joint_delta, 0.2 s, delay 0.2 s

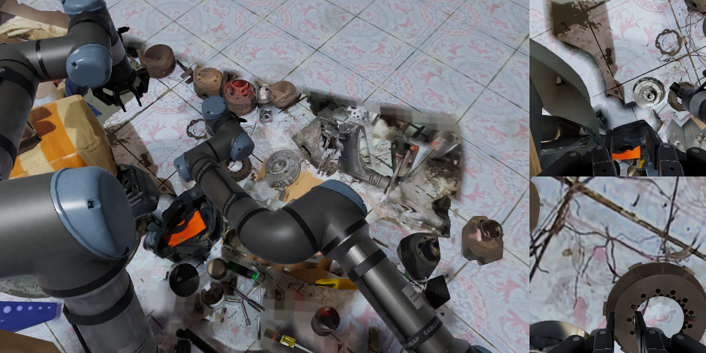R joints -50 -176 -27 -67 90 49, 765 160 28, 0 -1 -100, -17 -99 1, 24. L joints -74 -119 -76 -76 90 -13, 692 358 427, -1 -1 -100, 48 -88 0, 38. Camera 74 -32 1254, 46 3 -89, 7 -100 0

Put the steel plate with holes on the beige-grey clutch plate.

R499488508507503499514 L500500500500500500499
